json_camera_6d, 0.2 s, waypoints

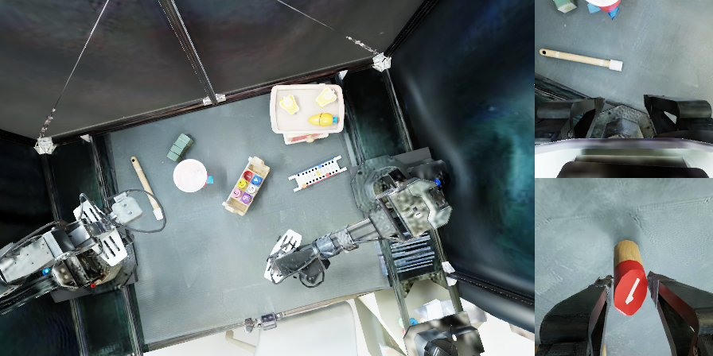R 37 224 928, -1 9 100, -49 87 -8, 25. L -360 127 740, 8 3 100, 61 79 -7, 45. Camera 1002, 0 -9 -100
{"right": {"position": [0.037, 0.224, 0.928], "rotation": [0.869, 0.493, -0.039, -0.494, 0.865, -0.082], "gripper": 0.025}, "left": {"position": [-0.360, 0.127, 0.740], "rotation": [0.791, -0.610, -0.041, 0.606, 0.792, -0.071], "gripper": 0.045}}

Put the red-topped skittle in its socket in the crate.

{"right": {"position": [0.038, 0.221, 0.906], "rotation": [0.867, 0.497, -0.041, -0.499, 0.863, -0.080], "gripper": 0.000}, "left": {"position": [-0.360, 0.127, 0.740], "rotation": [0.792, -0.609, -0.042, 0.606, 0.792, -0.072], "gripper": 0.046}}
